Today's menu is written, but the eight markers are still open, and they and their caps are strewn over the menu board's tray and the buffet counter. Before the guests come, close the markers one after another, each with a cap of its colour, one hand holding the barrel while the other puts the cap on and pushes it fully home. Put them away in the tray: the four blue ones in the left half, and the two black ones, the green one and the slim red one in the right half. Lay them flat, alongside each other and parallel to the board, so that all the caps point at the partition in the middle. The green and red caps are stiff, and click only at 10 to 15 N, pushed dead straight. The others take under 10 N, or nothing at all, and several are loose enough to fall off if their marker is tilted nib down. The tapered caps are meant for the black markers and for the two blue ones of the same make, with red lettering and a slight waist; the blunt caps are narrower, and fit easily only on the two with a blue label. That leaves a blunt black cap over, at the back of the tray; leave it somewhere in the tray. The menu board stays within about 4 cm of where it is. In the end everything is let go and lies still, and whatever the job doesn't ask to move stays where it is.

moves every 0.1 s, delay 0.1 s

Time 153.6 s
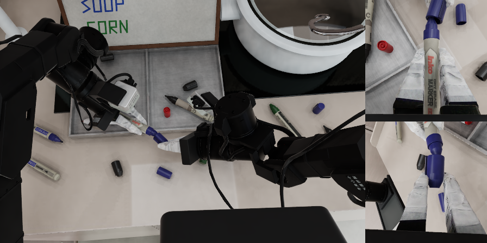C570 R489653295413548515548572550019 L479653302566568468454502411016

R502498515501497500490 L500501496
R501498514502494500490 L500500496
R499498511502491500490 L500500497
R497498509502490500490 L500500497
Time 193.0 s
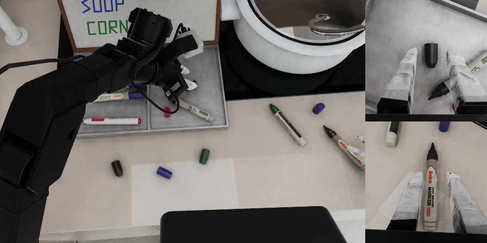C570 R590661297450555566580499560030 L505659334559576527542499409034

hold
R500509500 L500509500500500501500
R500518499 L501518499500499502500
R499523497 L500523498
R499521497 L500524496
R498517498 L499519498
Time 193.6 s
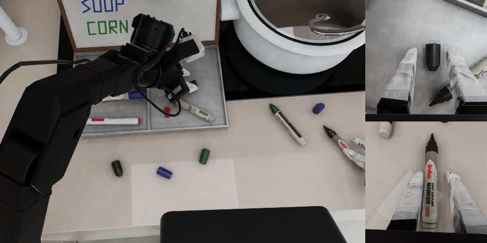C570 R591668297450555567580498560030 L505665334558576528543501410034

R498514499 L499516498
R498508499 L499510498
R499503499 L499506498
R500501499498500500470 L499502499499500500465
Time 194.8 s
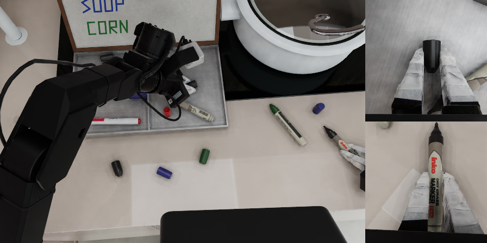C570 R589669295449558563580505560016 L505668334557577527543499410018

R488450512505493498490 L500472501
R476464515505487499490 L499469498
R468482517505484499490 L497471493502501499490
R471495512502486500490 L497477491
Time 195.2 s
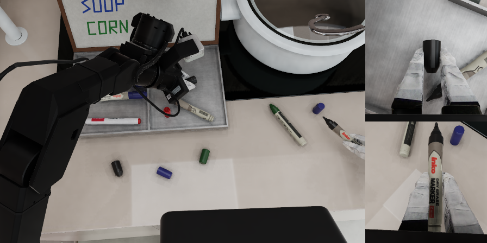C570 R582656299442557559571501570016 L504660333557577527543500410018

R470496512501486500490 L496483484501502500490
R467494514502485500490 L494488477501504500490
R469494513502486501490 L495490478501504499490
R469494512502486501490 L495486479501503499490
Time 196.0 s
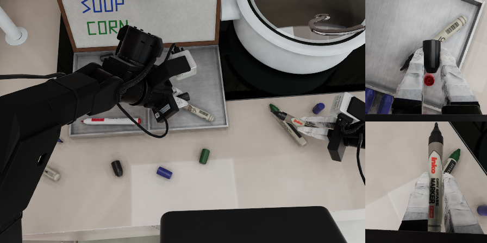C570 R558655306425557534542501591016 L500655318558578523538500407018

R469492512502486501490 L496493479501503499490
R468493513501486501490 L504493488
R465493514501485501490 L512493495
R468494513502487502490 L514496498
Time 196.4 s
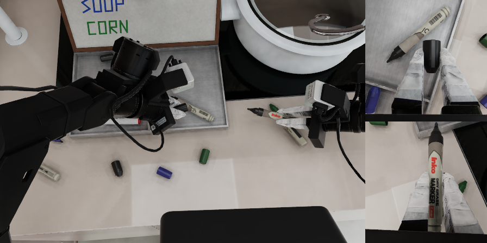C570 R547654309421557520526502597016 L500654313559578522535499407018

R469495512502487502490 L510497499
R470496512501487501490 L504500499
R471496512501488502490 L502500500
R481496509502492502490
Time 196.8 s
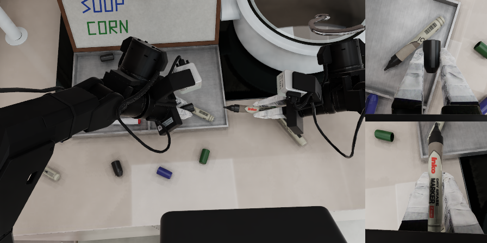C570 R536654312418557506509502600016 L503653312560577522535500406018

R484496506502495501490
R485496504501496501490
R485496504501496501490
R488497504501497501490
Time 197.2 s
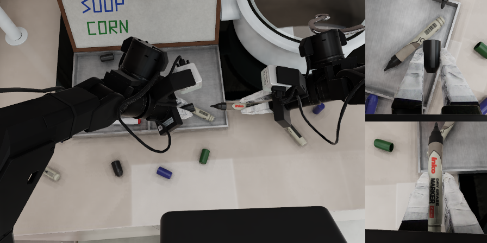C570 R529654314418557500501502600016 L503653312560577522535500406018

R489497503502498501490
R490497503502498501490
R490497502501498502490
R491496503501498502490
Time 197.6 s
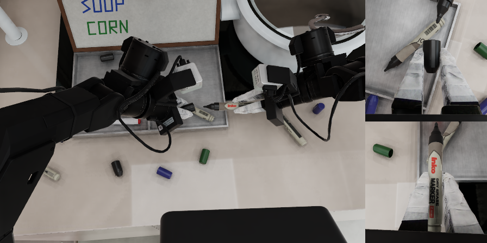C570 R526654314418557498499501600016 L503653313560577522535500406018

R492496503
R494496502
R497496501
R498496501
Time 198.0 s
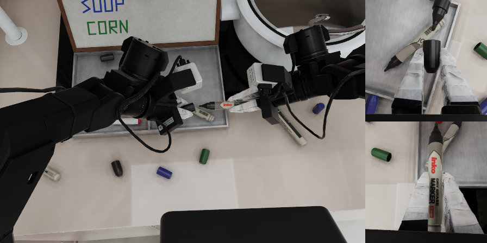C570 R524654315417556497498501600016 L503653313560577522535500406018

R499496501
R498496502
R498496502
R499497501
R499498500
hold
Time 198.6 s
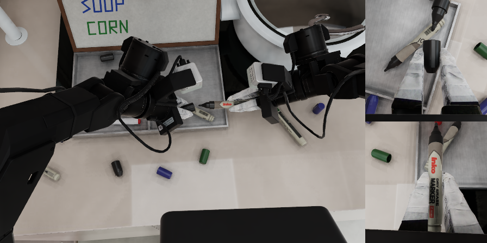C570 R524653315417556497497501600016 L503653313560577522535500406018

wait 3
L503499501500500498490
L506499501501501497490
L506500501
L506501500
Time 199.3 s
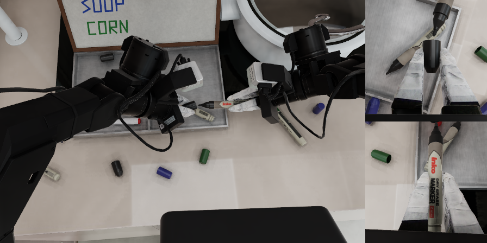C570 R524653315417556497497501600016 L504652313561575523535501406018

L506502499
L507501499
L507501496
L507501493
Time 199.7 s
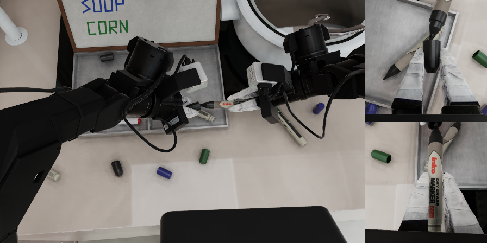C570 R524653315417556497497501600016 L507653313562575523534500406018

L508501492
L508501493
L507499500
L508498507
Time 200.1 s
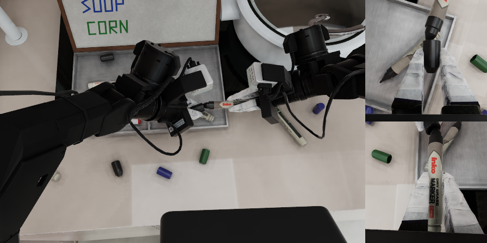C570 R524653315417556497497501600016 L508653312561576524536501407018

L507496514
L506495519
R498499498 L505495520502501497490
R498500497 L504496517502501498490
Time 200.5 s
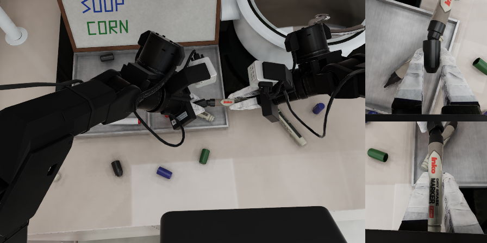C570 R525653317417556500499499600016 L509653316561577520534498406018

R497499496 L506496512502506498490
R496499495 L507495509503510497490
R496499495 L508496505503512497490
R496499494 L508498502503513497490
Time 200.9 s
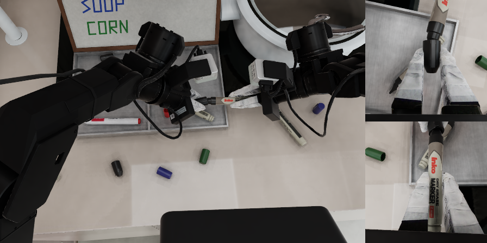C570 R525653317417556500499499600016 L510653316563577512522498402018

R496499495 L507499499502514497490
R497500496 L507500497501514497490
L505500499501509498490
R499499500501499500490 L505499499501504498490
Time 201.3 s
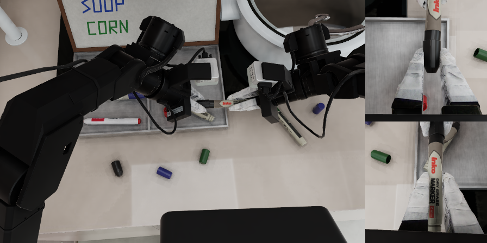C570 R524653315417556497498501600016 L511653315565576502505498400018

R497498500 L505498498502502497490
R496497499501499501490 L507496498502502496490
R495496500501498502490 L509494498502503496490
R494496499501498503490 L511492499502503495490
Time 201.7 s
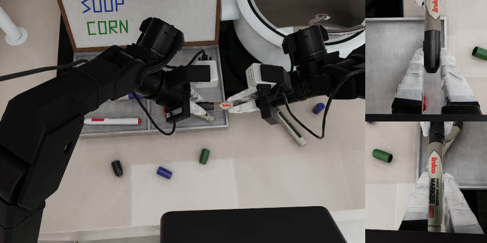C570 R524654314417556496497501600016 L511653314565576501504498400017

R493494499501498503490 L513491499503503495490
R493494500502498503490 L513492499503503495490
R493494500502498503490 L513492499503503495490
R493494500501498503490 L513492499503503495490
R494494500501498503490 L513492499503503495490
R494494500502498503490 L513492499503503495490
R494494500502498503490 L513492499503503495490
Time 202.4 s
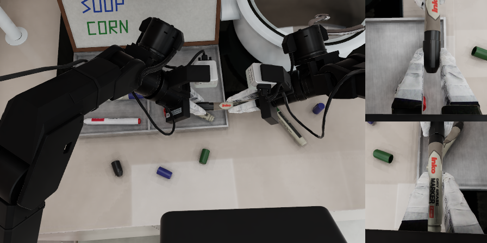C570 R524653314417556496496501600016 L511653314565576501504498400018

R494494500502499503490 L513492499503503495490
R494494500502499503490 L513493499503503495490
R494495499501498502490 L513492499503503495490
R494495500501498502490 L513492499503503495490
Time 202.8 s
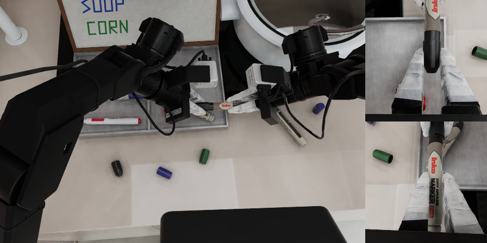C570 R524654314417556496496501600016 L511653314565576502504498400018

R494495500501498502490 L513492499503503495490
R494495500502498502490 L513492499503503495490
R494494500502498503490 L513492499503503495490
R498497501501500501490 L507496501502502497490
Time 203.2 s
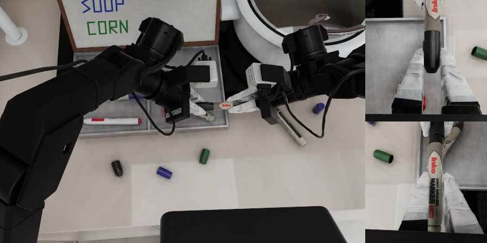C570 R524653314417556496496502600016 L511653314565576502504499400018

R502499503501501500490 L502499503501500499490
R501499503 L503498503501500499514
R501499503 L503498502501501498513
R501500503 L503498502502501498510
R505502505
R506502505
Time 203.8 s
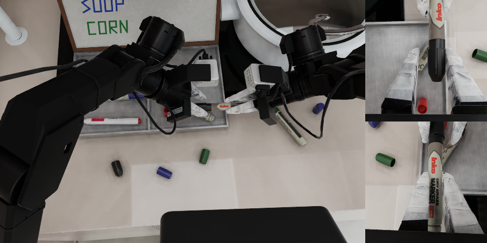C570 R522653313416555495495501600016 L512653314566575502504499400029

R506501506
R507502505 L492491501
R507502504 L484482501
R499502513 L476477498500495500506
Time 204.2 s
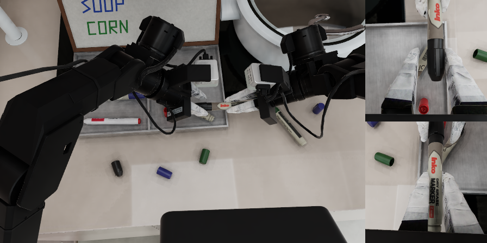C570 R523653314416555496495501600016 L511652314567575502502500400029

R490502522 L470475499500489500506
R481507528501500499490 L474483495500486500500
R476511528 L481491494501486500500
R474512527 L486496491501487500500
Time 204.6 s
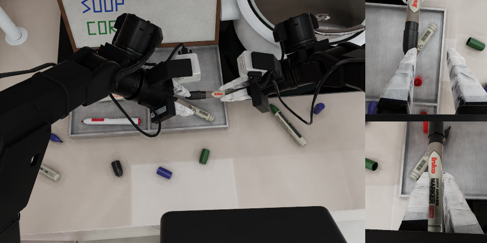C570 R518653322417555497496500600016 L503646313566575510516499401035

R475511528500499499490 L487499490501486500500
R475510528 L487500490500485500500
R480507523 L490499490500489500500
R482512519 L490499489501488500500
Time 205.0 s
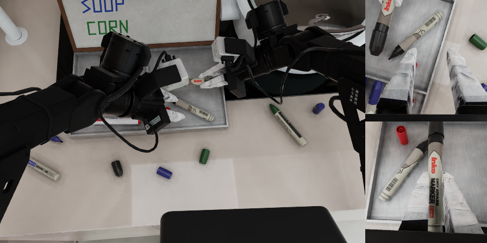C570 R507658332417556495494501600016 L497648310561575524538499407035

R484517518501500499490 L487501489501484500500
R489524512 L485502485500482500500
R495528504 L486501485500483500500
R499518501 L492499489500490500500
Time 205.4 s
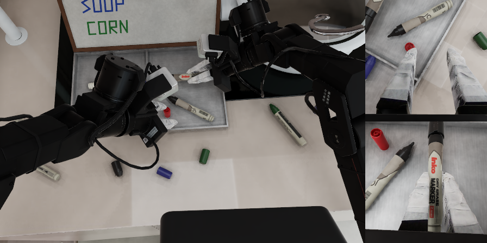C570 R502664336417556495494499600016 L492649307553576539560499420035

R500513500 L492499490500490500500
R498511501 L489501491500486500500
R499510501 L491502490500490500500
R496508500 L497500493500497500500
